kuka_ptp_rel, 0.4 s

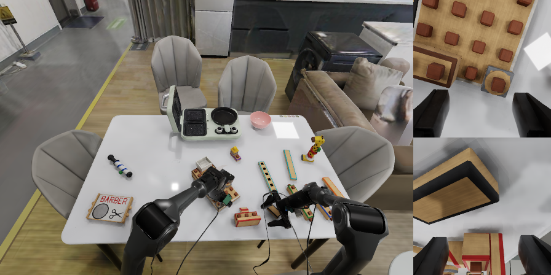R joints -12 104 -48 46 59 42, 268 -209 34, -4 61 -79, -100 -9 -1, 59. L joints -44 114 -88 1 57 1, 327 9 75, 14 -9 -99, -67 -75 -3, 53. Camera -74 79 875, 69 -4 -73, -3 -100 2

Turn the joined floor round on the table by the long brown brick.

R: GRIP(59.1)
L: PTP_REL {A1 -0.28, A2 0.06, A3 0.61, A4 6.99, A5 -2.20, A6 -18.79}
L: GRIP(59.9)
